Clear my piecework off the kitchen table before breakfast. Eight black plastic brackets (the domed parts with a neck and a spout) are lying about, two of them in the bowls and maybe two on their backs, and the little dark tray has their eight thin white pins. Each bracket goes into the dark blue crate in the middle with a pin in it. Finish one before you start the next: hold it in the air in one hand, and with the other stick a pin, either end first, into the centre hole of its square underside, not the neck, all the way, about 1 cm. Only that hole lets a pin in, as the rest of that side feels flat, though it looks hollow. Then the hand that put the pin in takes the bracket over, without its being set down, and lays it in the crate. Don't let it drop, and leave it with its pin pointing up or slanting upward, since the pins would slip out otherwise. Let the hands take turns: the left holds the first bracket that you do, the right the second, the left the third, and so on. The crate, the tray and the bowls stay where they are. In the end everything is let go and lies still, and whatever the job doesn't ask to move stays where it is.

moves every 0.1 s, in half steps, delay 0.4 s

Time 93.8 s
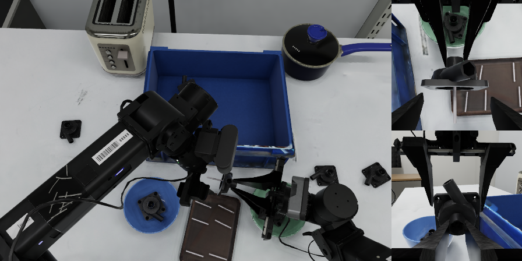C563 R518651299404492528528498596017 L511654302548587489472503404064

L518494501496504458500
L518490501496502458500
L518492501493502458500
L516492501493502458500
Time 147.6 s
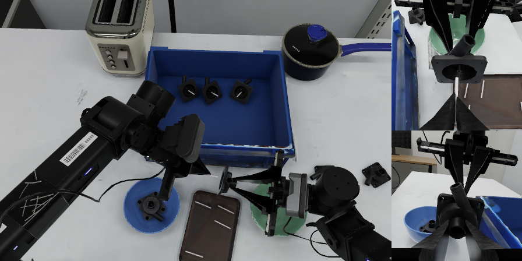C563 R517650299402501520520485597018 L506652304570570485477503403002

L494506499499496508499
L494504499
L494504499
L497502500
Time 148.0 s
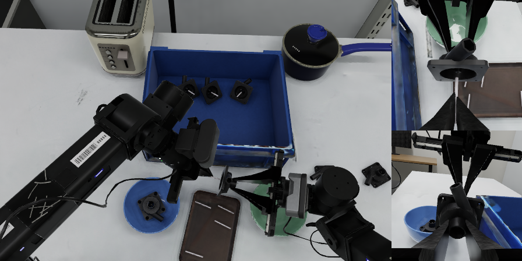C563 R517650299402502520520485597018 L507653303558580489476504403002

L497502500
L497502500
hold
hold
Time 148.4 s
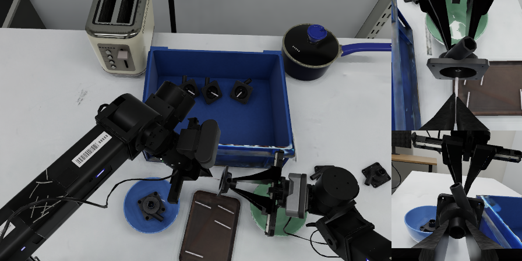C563 R517650299402502520520485597018 L507654303557581489477503403002

hold
L503500498
L508500494
L508500497
L507500500
L504500502
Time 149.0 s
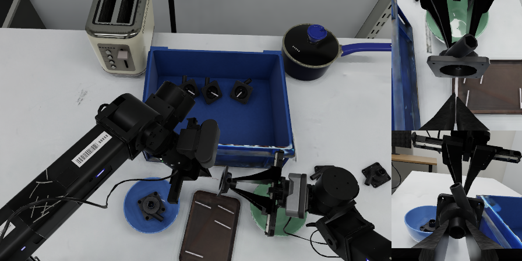C563 R517650299402502520520485597018 L506654303556582489478503403002

L502498503
hold
hold
hold
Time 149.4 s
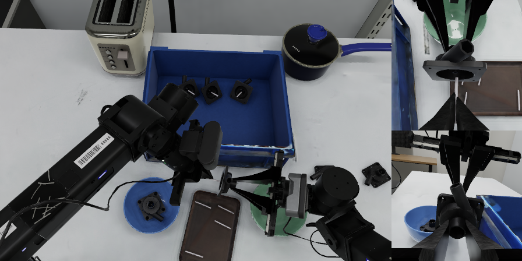C563 R517650299402502520520485597018 L507654302556582489478502403002

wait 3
L506502498
L510502497
L515502496
L513500498
L510500497
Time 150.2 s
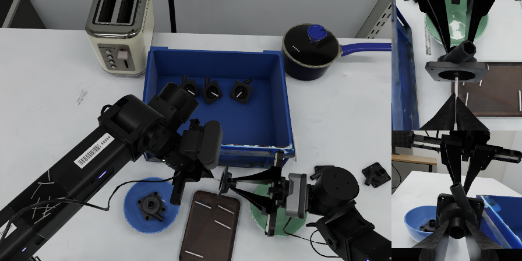C563 R517650299402502520520485597018 L507654303556582489478502403002

L509500498
L506502498
hold
hold
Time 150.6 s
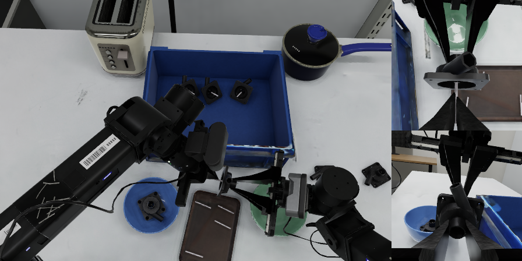C563 R517650299402502520520485597018 L510654302556582489478503403002

hold
hold
hold
hold
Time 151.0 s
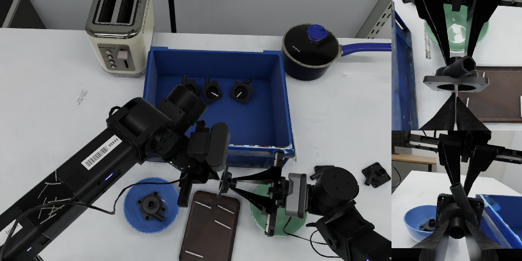C563 R517651299402502521520485597018 L510654302556582490478503402001

hold
L502498499502502499540
L502498499502502499540
L497500500500500500540
L496500501498500501533
L496500501500500500519
L496500501500500500507
hold
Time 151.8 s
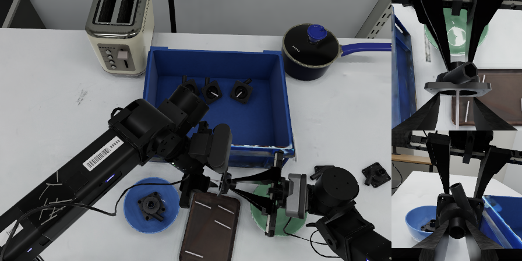C563 R517650299402502520519485597018 L511654302556582490477503403038

hold
hold
L500502500496500488509
L500504500492502473509
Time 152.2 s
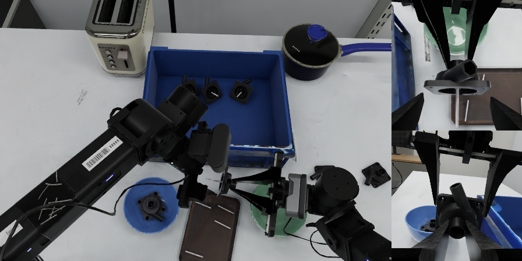C563 R517650299402502520520485597018 L511654302556582489477503403063

L510502503492502463505
L517500502496502461500
L521496502496502461500
L521494502493502460500
L520492500493502460500
L519492498493502460500
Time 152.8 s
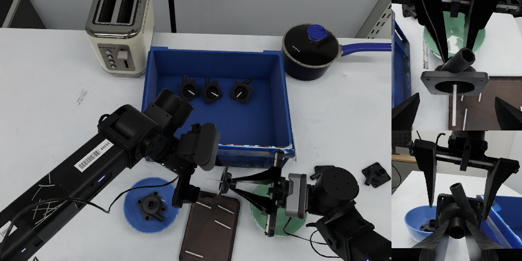C563 R517650299402502520520485597018 L511656301568572485477501403072

L517490500493500460500
L515490504494500462500
L514488505494500469500
L511488504496500475500
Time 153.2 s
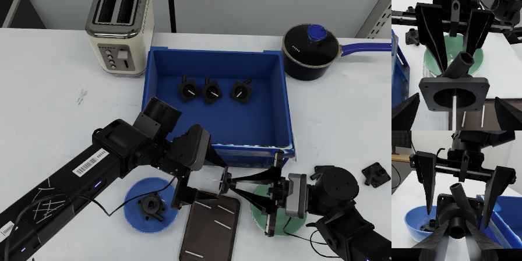C563 R517650299402502520520485597018 L514656300582555481477502403072

L507492502498500487460
L504494502500500493460
L501498502500500497460
L501498502500500500460
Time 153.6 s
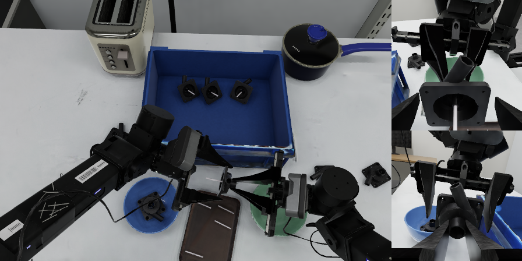C563 R517650299402502520520485597017 L517655300592532479477502403072

L501498502500500500460
L501498502500500500460
hold
hold
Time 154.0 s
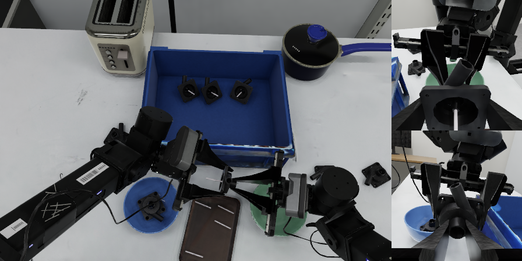C563 R517650299402502521520485597017 L517655300593528478477502403054

hold
hold
R499500498500500500523
R499500498500500500523
R500500500500500500519
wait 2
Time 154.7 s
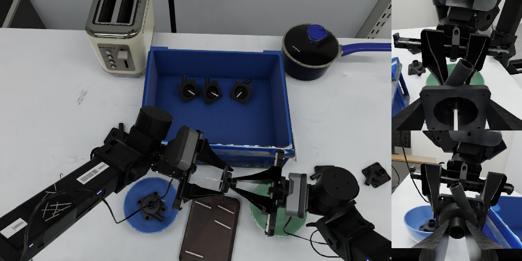C563 R517650299402502521520485597019 L517654300593528478477502403054

hold
hold
R513500498 L485498504
R525500494 L473496508
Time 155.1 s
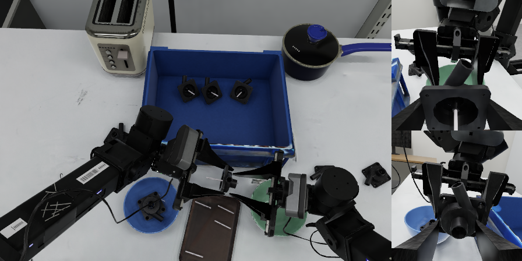C563 R517650299402502520520485597039 L517654300593528478477502403054

R524510482496500495500 L473478520500496503490
R515520474496500491500 L482464529499494506490
R502530466490502483500 L502468546495490514490
R492536463488504477500 L518486561491484522490
R489540466488506474500 L524500565491480524490
R486540468488506474494 L528506564491480524490
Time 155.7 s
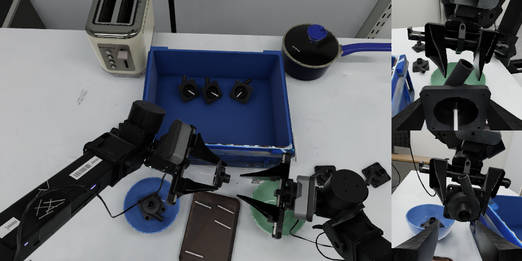C563 R521650297402503521521484597039 L514651303594529480479501402054

R485538466488506474494 L532510566490480523490
R484538465488508474500 L535514566490478523490
R490526480494506482500 L521512542494484515490
R491524482494506482493 L521516542494484515490
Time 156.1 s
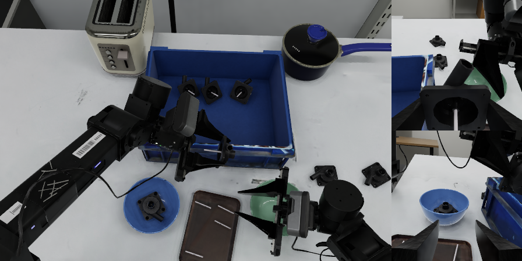C563 R519656290404517522520488597039 L517648315591538488488497401054

R487526472493506480493 L528520554493482518490
R482532463490506477495 L532528566493478520490
R490522480492508486500 L518524541494484515490
R491520482492508486492 L518526541495482514490
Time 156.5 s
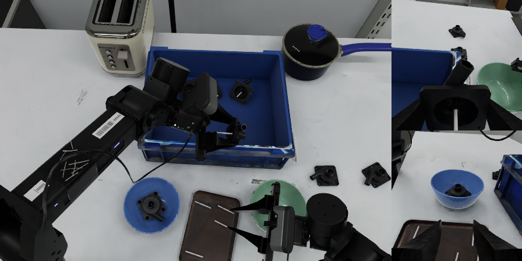C563 R516662284408531522520490597033 L522649326588548495499492400054

R487524472491508482493 L527530552496480515490
R482532463489506476500 L533540560497476520490
R491520482494508485500 L519532538495482514490
R492520486494508485492 L516534538495482514490
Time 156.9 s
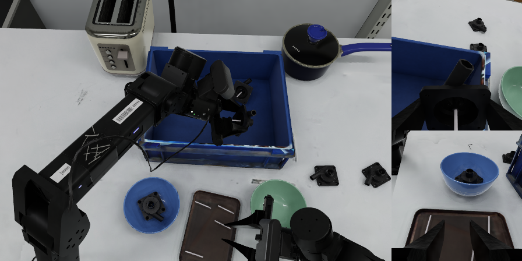C563 R512667278413543523521492597026 L527653335583556503511489401054

R487524482491508482492 L520540547496480515490
R484532475490506477500 L525556556496474518490
R492518486495506486500 L515542534497482512490
R492516493495506486500 L512546529498482511490
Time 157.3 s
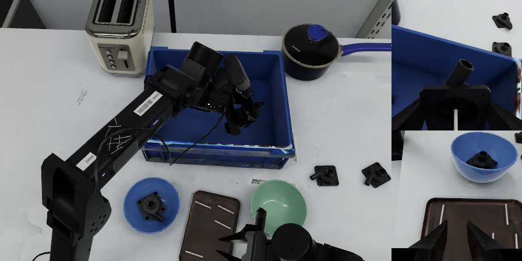C563 R510673272419555522523494597020 L532658344577563510523488403054

R489518496492508483500 L515552534500478513490
R490524493490508480500 L517568542500474517490
R495516496494506485500 L512548529501482512490
R496512501496504491500 L504540519502482509490
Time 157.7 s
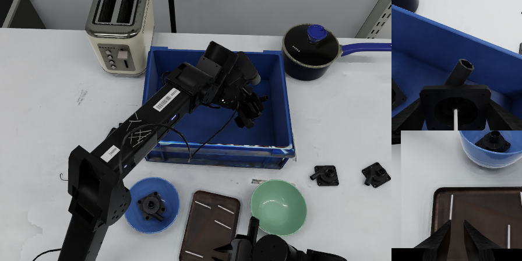C563 R507678268427565521524496597014 L536666351570569518535489407054

R496510501498502494500 L504538519503480508490
R496508501 L502546519503478510490
R494504502498502497500 L504542515502482509490
R494502502 L504532512502486506490
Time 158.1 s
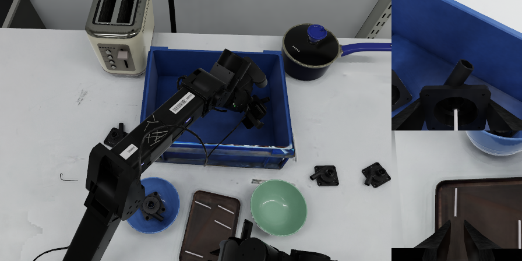C563 R505683267435574519527498596014 L538676356561575525546492412054

R497500502 L501526512502490506490
L497524510504492505490
L498524507502494503490
L500520507502494503490
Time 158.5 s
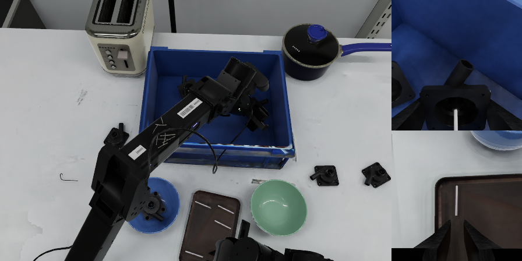C563 R505685267438576519527498596014 L538682358555577532556495417054

L502514509504494502490
L500518507502494503490
L499514506
L499510506
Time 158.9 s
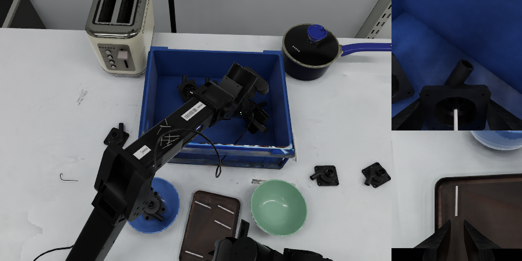C563 R505685267438576518527499596014 L538686359551579534559496420054

L499508506
L499506506
L499506506
L499506506
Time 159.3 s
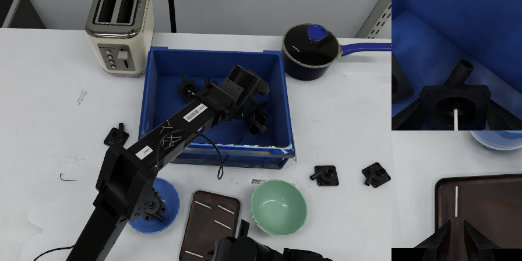C563 R505685267438576518527499596014 L538687359550579536561497421054

L498504504
hold
hold
hold
hold
